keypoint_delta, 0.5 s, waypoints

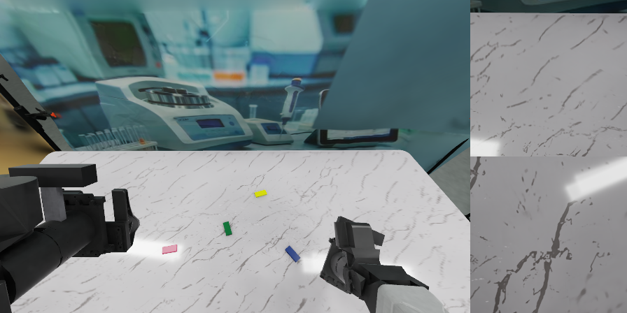R 244 594 125, 22 89 40, 87 0 -49, 16. L -235 365 163, 0 61 79, 100 0 -1, 73. Camera 619, -1 72 69, 100 1 0

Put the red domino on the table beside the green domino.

R374457516514501491487501506 L500500500
